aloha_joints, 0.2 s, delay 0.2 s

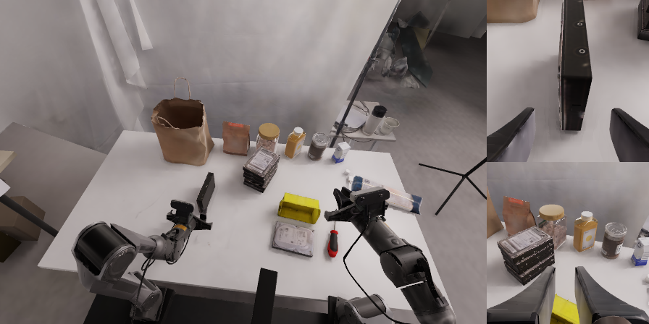R joints 33 40 -37 -2 22 2, 250 -230 325, 91 27 -31, 29 -96 0, 16. L joints -31 86 -9 -24 -45 6, 290 216 78, 86 -14 -50, -17 -99 0, 57. Camera -117 25 871, 64 3 -77, 8 -100 2
[-0.537, 1.495, -0.151, -0.427, -0.782, 0.109, 0.57, 0.575, 0.695, -0.640, -0.037, 0.384, 0.037, 0.16]

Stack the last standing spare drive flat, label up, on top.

[-0.525, 1.517, -0.134, -0.394, -0.789, 0.086, 0.56, 0.575, 0.694, -0.640, -0.037, 0.384, 0.037, 0.16]
